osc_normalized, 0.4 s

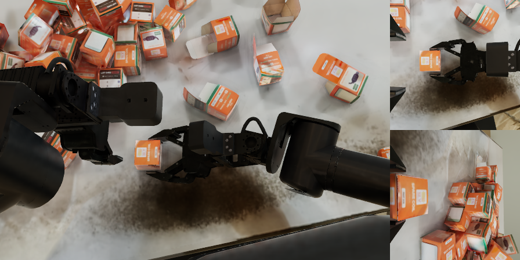R 353 87 19, 20 89 -40, 97 -22 -2, 59. L 358 134 179, -7 -24 -97, -97 23 1, 59. Camera 164 41 828, 27 -6 -96, -20 -98 0

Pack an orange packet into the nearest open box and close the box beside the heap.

[-0.010, -0.071, 0.085, -0.002, -0.004, -0.011, -0.26, 0.000, 0.000, 0.000, 0.000, 0.000, 0.000, -0.12]
